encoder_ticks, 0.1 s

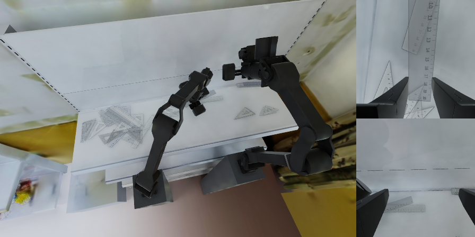R joints 0 71 75 -43 1 1, 362 -239 279, 78 -1 -63, -2 -100 0, 86. L joints -42 129 110 -64 -14 32, 378 -41 54, 26 11 -96, -92 -28 -28, 25. Camera -85 118 754, 47 -10 -87, -21 -98 0
2043,2856,2899,1561,2054,2057,86,1574,3518,3298,1323,1883,2411,25

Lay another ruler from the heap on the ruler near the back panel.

2043,2856,2899,1561,2054,2057,86,1560,3601,3388,1366,1883,2558,20
